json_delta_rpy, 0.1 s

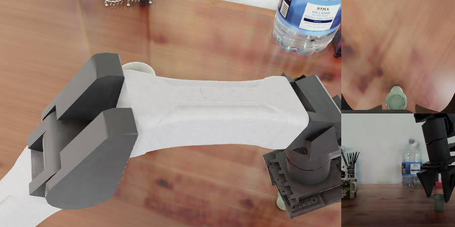R 255 -424 45, 15 -27 -95, -86 -51 1, 56. Camera -40 -319 621, 57 17 -80, 29 -96 0

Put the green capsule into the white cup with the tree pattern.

{"arm": {"position": {"x": -0.2, "y": 0.7, "z": -1.7}, "rotation": {"roll": 0.3, "pitch": 0.1, "yaw": 0.0}, "grip": 0.78}}
